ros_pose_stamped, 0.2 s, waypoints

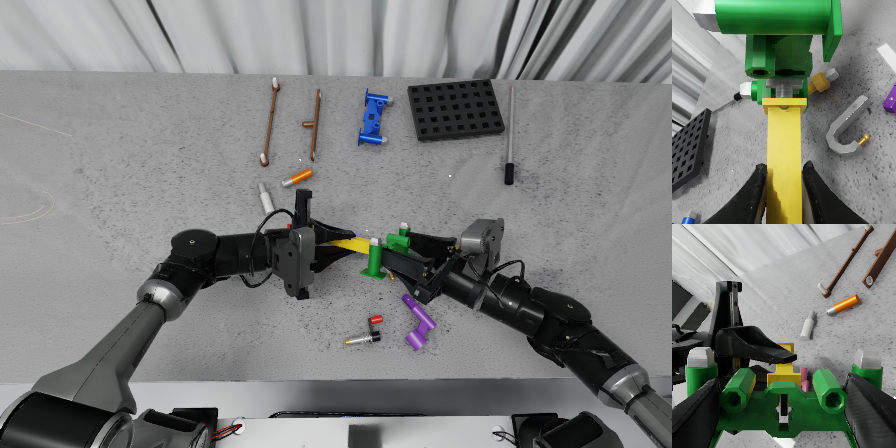R 261 -40 148, 54 81 -23, 55 -54 -64, 66. L 282 38 108, 20 -93 -29, -78 3 -63, 18. Camera 61 52 740, 37 0 -93, 2 -100 0
right_pose: {position: {x: 0.2608, y: -0.0399, z: 0.1484}, orientation: {x: -0.776, y: -0.106, z: -0.409, w: 0.468}}
right_gripper: {position: 0.0660}
left_pose: {position: {x: 0.2823, y: 0.0376, z: 0.1077}, orientation: {x: 0.409, y: -0.692, z: 0.565, w: 0.187}}
left_gripper: {position: 0.0179}

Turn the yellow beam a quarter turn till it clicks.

right_pose: {position: {x: 0.2610, y: -0.0401, z: 0.1485}, orientation: {x: -0.776, y: -0.105, z: -0.409, w: 0.468}}
right_gripper: {position: 0.0241}
left_pose: {position: {x: 0.2812, y: 0.0366, z: 0.1092}, orientation: {x: 0.407, y: -0.693, z: 0.565, w: 0.187}}
left_gripper: {position: 0.0000}
